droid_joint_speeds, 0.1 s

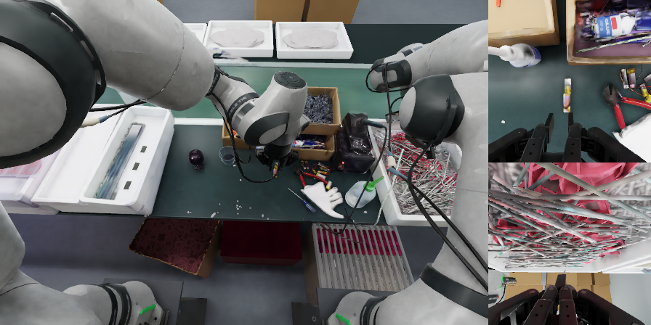R joints -7 58 -15 -67 -19 74 -31, 465 -590 105, -83 -23 -51, 24 -97 4, 2. L joints -16 29 -27 -119 19 143 -52, 430 -88 59, -2 -1 -100, -6 -100 1, 25. Camera 53 -13 702, 52 4 -85, 4 -100 -2

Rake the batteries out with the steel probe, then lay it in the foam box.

[-0.01, 0.07, 0.01, 0.05, -0.01, 0.01, -0.01, 1.00, -0.01, 0.04, 0.02, 0.01, 0.01, 0.03, -0.01, 0.72]
